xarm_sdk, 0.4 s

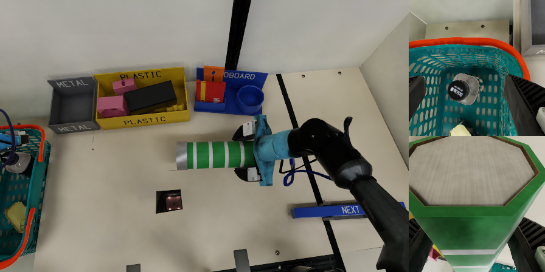R 322 -169 101, 25 45 -86, -97 9 -23, 68. L 432 448 116, 49 18 -85, 2 -98 -19, 81. Camera 114 -36 706, 41 -7 -91, -13 -99 2
right.set_servo_cartesian([321.6, -169.5, 100.9, -164.9, 27.0, -88.1])
right.set_gripper_position(631)
left.set_servo_cartesian([432.4, 448.4, 116.3, -167.4, -28.9, -4.8])
left.set_gripper_position(748)

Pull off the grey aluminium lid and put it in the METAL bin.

right.set_servo_cartesian([353.3, -177.2, 118.6, -156.6, 28.1, -87.5])
right.set_gripper_position(270)
left.set_servo_cartesian([487.0, 326.1, 169.2, -158.0, -30.6, -37.3])
left.set_gripper_position(768)
